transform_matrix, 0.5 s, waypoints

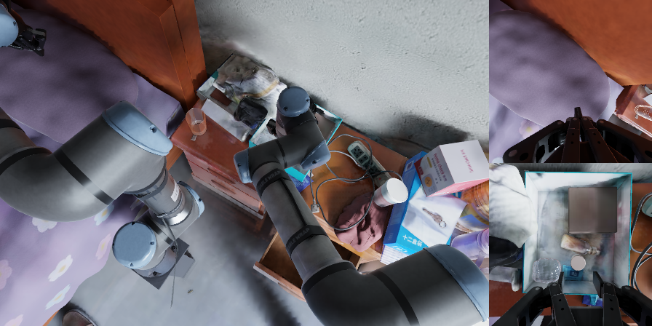R 516 129 118, 14 0 -99, 0 -100 0, 52. L 272 806 362, 20 11 -97, 59 -81 3, 0. Camera 65 1 1072, 31 20 -93, 54 -84 0
right matrix: 0.990 -0.002 0.139 0.516 -0.003 -1.000 0.002 0.129 0.139 -0.002 -0.990 0.118; gripper: 0.052
left matrix: 0.785 0.588 0.195 0.272 0.578 -0.808 0.110 0.806 0.223 0.026 -0.975 0.362; gripper: 0.000

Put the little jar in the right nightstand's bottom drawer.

right matrix: 0.991 -0.001 0.137 0.532 -0.001 -1.000 0.001 0.126 0.137 -0.001 -0.991 0.044
left matrix: 0.786 0.587 0.194 0.272 0.577 -0.809 0.109 0.806 0.221 0.026 -0.975 0.362
